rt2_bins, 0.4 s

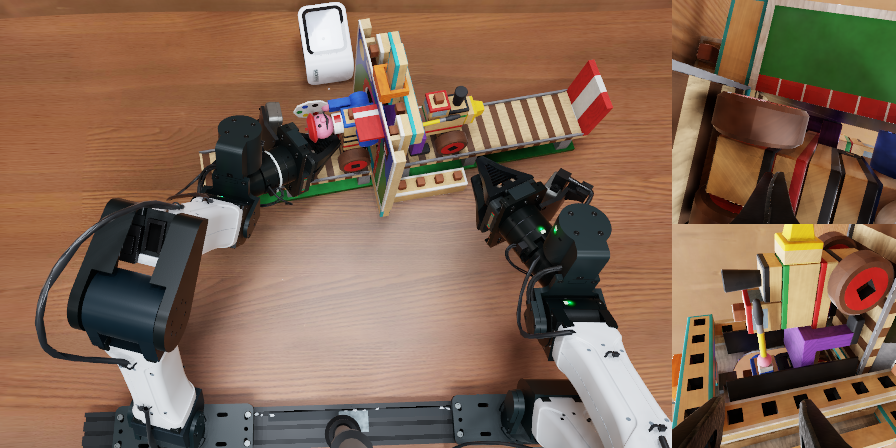R 328 -182 191, 88 42 -24, -25 -3 -97, 34. L 417 18 113, 50 -81 -31, 27 -19 94, 0. Camera 22 33 910, 31 -2 -95, -3 -100 1

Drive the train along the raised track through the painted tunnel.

0 128 128 128 128 128 128 171 131 110 128 128 128 128 255
